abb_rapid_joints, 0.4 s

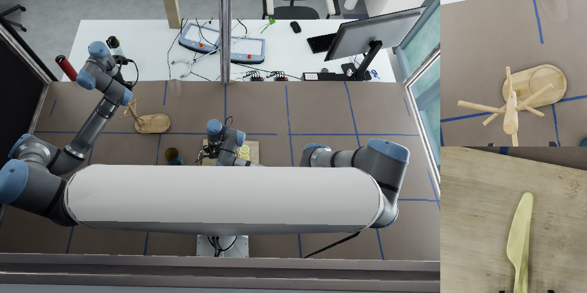R joints 28 -32 68 -86 109 -119, 457 45 36, -1 0 -100, -15 99 0, 45. L joints -79 -123 -96 -64 -135 -7, 648 512 353, 0 1 -100, -17 -99 -1, 60. Camera -189 -13 1516, 42 2 -91, 1 -100 -2
T_ROB_R: MoveAbsJ [27.9,-31.7,68.2,-85.9,109.4,-119.2], vmax, fine, tool0;
T_ROB_R: g_MoveTo 45.5;
T_ROB_L: MoveAbsJ [-79.4,-122.7,-96.3,-63.8,-134.9,-6.9], vmax, fine, tool0;
T_ROB_L: g_MoveTo 59.7;

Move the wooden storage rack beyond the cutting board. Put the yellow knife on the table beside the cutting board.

T_ROB_R: MoveAbsJ [28.0,-32.0,68.5,-85.7,109.6,-119.1], vmax, fine, tool0;
T_ROB_R: g_MoveTo 4.9;
T_ROB_L: MoveAbsJ [-78.5,-121.4,-93.9,-68.6,-134.8,-8.1], vmax, fine, tool0;
T_ROB_L: g_MoveTo 60.4;
